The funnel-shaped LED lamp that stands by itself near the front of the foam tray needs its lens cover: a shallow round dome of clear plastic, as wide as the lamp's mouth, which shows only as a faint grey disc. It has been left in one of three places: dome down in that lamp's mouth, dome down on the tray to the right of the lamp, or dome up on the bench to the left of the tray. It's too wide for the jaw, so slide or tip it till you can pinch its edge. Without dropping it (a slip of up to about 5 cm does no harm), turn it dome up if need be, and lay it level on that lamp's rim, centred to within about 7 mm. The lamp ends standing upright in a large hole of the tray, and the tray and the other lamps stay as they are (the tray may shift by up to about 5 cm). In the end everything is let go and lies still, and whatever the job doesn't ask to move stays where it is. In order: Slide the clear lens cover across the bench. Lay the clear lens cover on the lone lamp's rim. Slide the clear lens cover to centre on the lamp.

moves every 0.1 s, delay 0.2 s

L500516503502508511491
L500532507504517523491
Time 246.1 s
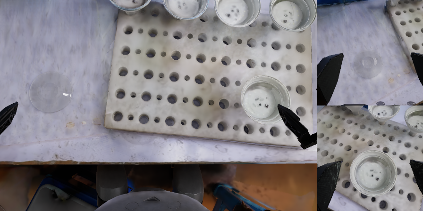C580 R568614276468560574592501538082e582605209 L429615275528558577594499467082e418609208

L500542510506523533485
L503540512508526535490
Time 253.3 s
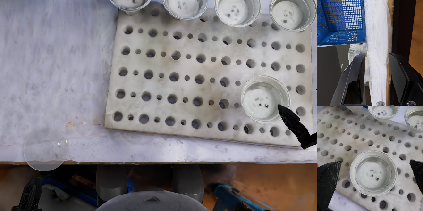C580 R568614276468560574592501538082e582605209 L428670233516510598496599490028e435624183

L504510487497500498500
L504507489496500498500
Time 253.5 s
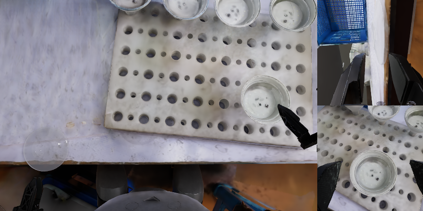C580 R568614276468560574592501538082e582605209 L428671233516508598497600493028e435625183

L504506490496500498500
L503506492497500499500
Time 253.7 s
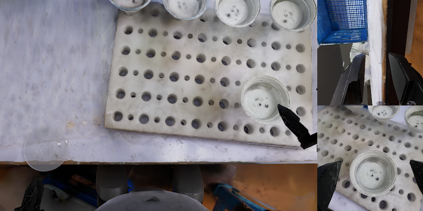C580 R568614276468560574592501538082e582605209 L428672232516508598497600493028e435626184

L504506492497500499500
L503505493497500499500
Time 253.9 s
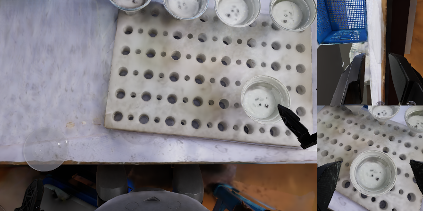C580 R568614276468560574592501538082e582605209 L428672232516508598497600493028e435627184

L502502496
L501501498
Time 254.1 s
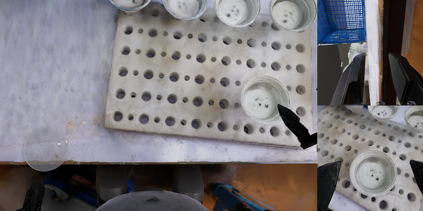C580 R568614276468560574592501538082e582605209 L428673231516509598498600491028e435627184

hold
hold
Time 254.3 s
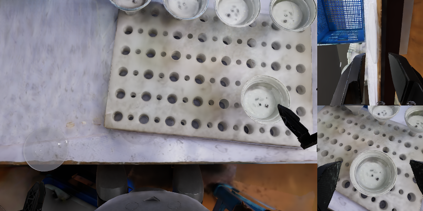C580 R568614276468560574592501538082e582605209 L429673230516510598498599490028e436626183

hold
L500501507
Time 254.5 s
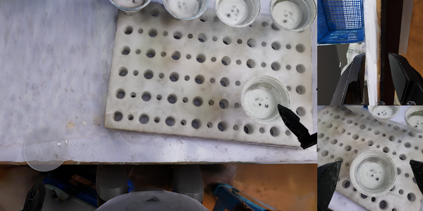C580 R568614276468560574592501538082e582605209 L429674230516510598498599490028e436626183

L500501514500499500500
L500500513
L498498514
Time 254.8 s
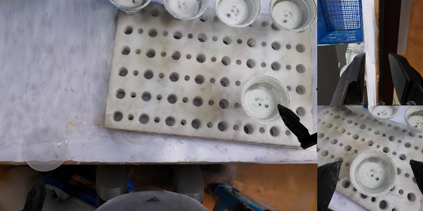C580 R568614276468560574592501538082e582605209 L429675231516512598498599488028e436626183

L498499514501498500500
L498498516
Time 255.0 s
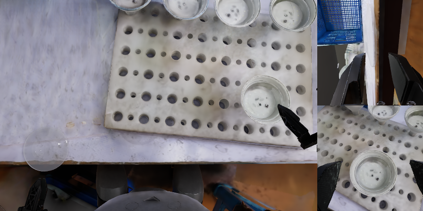C580 R568614276468560574592501538082e582605209 L429675233516512598498599488028e435627184

L498497512
L498497510502499500495
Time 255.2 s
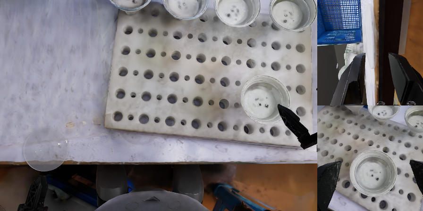C580 R568614276468560574592501538082e582605209 L429675235515512598498599488028e435627184

L498498510502498501495
L498498512
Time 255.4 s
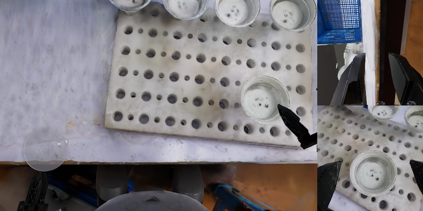C580 R568614276468560574592501538082e582605209 L429675236514512598499599488027e435627184

L498497513
L499497512
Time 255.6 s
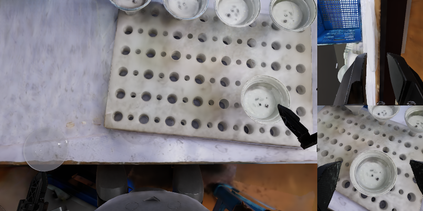C580 R568614276468560574592501538082e582605209 L429675237514512598498599488024e435627184

L499497508502499500477
L498497506502499500477
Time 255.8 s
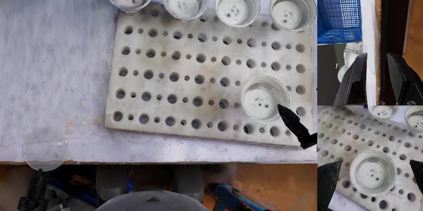C580 R568614276468560574592501538082e582605209 L429675239513512598498599488024e435627184

L498498504501499500489
L498500503500499500493
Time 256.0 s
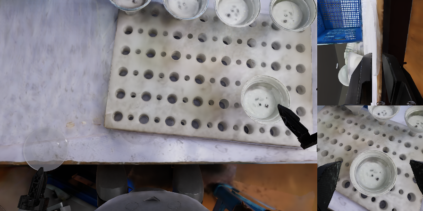C580 R568614276468560574592501538082e582605209 L429674240513511599498599489009e435627184

L498500503500499500493
L498500502500499500493
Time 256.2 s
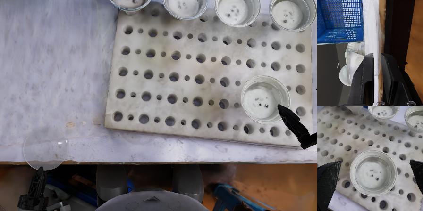C580 R568614276468560574592501538082e582605209 L429674240513511599498599490009e435627184

L499499502
hold
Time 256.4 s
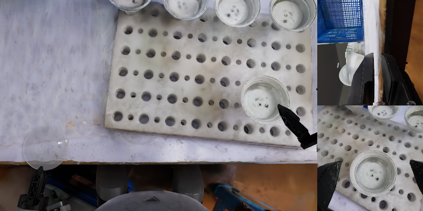C580 R568614276468560574592501538082e582605209 L429674240513511599498599490009e435627185

hold
hold
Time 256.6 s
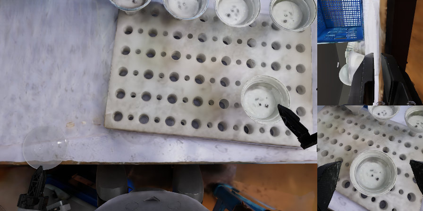C580 R568614276468560574592501538082e582605209 L429674241512511599499599490009e435627185

hold
L500496499
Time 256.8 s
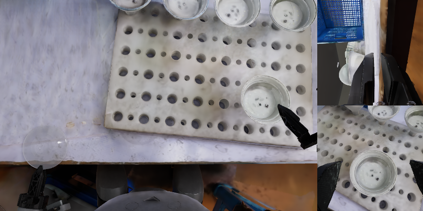C580 R568614276468560574592501538082e582605209 L429674241512511599499599490009e435627184

L500491499
L500487501
L500485503
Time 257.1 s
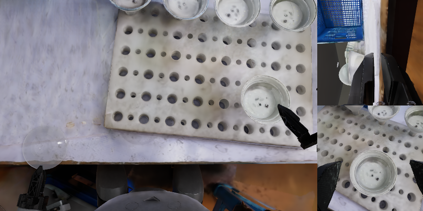C580 R568614276468560574592501538082e582605209 L429674240512512599498599488009e435626184

L501484509
L503484512
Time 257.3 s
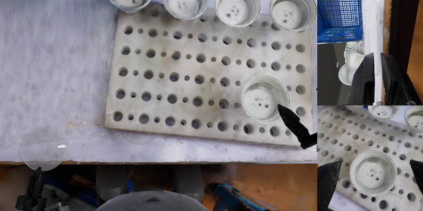C580 R568614276468560574592501538082e582605209 L429672240512513598498599487008e435624183

L504483517
L504483519503500500494
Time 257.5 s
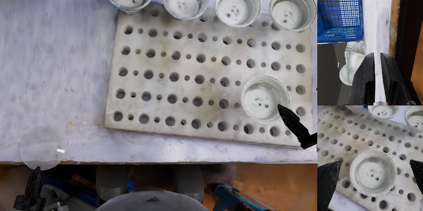C580 R568614276468560574592501538082e582605209 L429670241512513598498599487008e434622182

L503487515503500500494
L502491508
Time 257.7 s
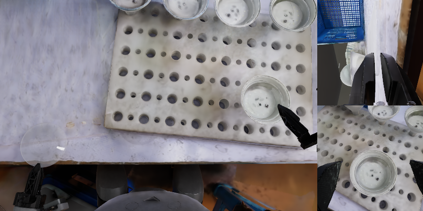C580 R568614276468560574592501538082e582605209 L430668244512513598498599487008e434621182

L500495503
L500496502
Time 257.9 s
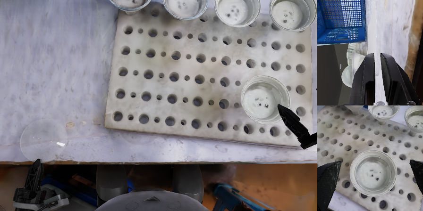C580 R568614276468560574592501538082e582605209 L430667245512513598498599487008e434620181

L500496502
L500496502
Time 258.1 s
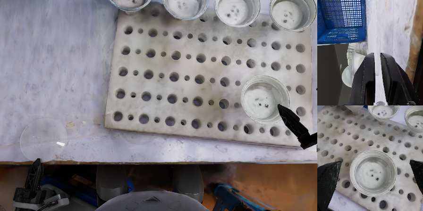C580 R568614276468560574592501538082e582605209 L430666245512513598498599487008e434620181

L500496502
L500497502
L500498501
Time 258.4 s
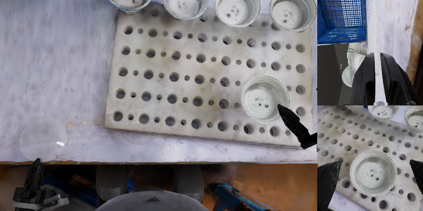C580 R568614276468560574592501538082e582605209 L430666245512512599498599488008e434620181

hold
hold
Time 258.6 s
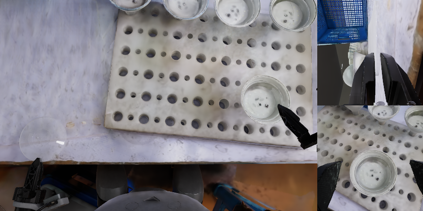C580 R568614276468560574592501538082e582605209 L430666246512511599498599489008e434620181

hold
hold
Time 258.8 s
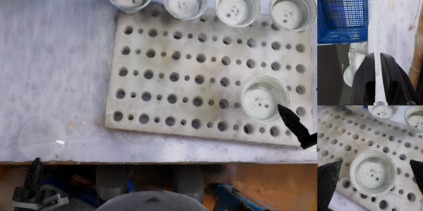C580 R568614276468560574592501538082e582605209 L430665246512511599498599489008e434620182

L504492508500503500494
L508484515500506500494
L515475525500514500494
L520471531500518499494
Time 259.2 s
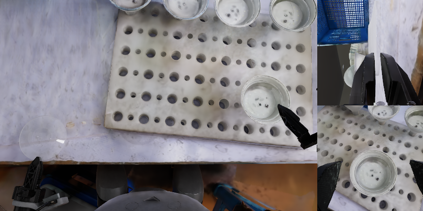C580 R568614276468560574592501538082e582605209 L431663248515511598497599489008e432619182

L528469534500522499494
L533470533501522499494
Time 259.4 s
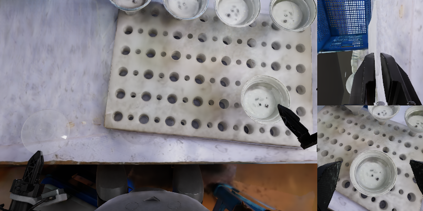C580 R568614276468560574592501538082e582605209 L434658253526511596496599489008e429616185

L542472529502523498494
L549474526502523498494
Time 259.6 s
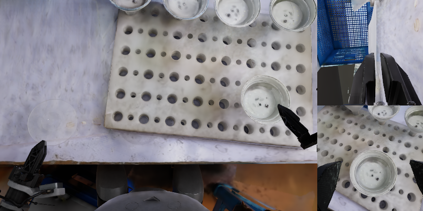C580 R568614276468560574592501538082e582605209 L439653259539512591495599490008e426613189

L555476523502524497494
L558477522502524497494
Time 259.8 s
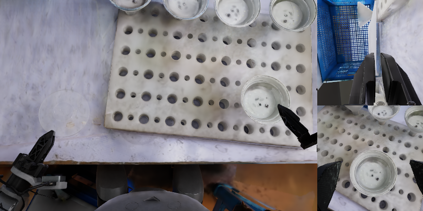C580 R568614276468560574592501538082e582605209 L447649264552510585494600492008e423612193

L559479520501524497494
L559481518500524498494
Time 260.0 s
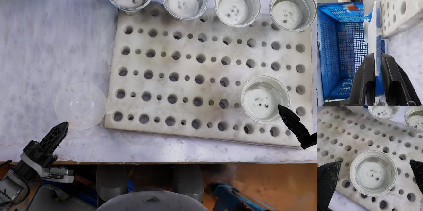C580 R568614276468560574592501538082e582605209 L457644269564507576495600496007e421613199

L559486514499523498494
L560490510498522498494
